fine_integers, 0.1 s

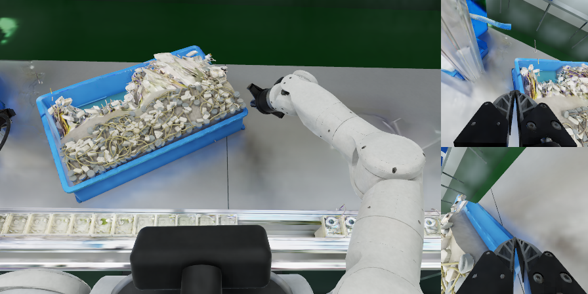R 661 -147 89, 54 32 -78, -34 -76 -55, 0. L 485 534 203, 67 2 -74, 32 -91 27, 0. Camera -5 -6 850, 55 -3 -84, -1 -100 3
66066,-14668,8885,-24920,6852,-6346,0,48474,53434,20324,27413,6127,10703,0

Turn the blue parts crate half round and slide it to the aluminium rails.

61696,-6308,8732,-24549,5398,-4864,0,48483,53445,20303,27406,6123,10690,0
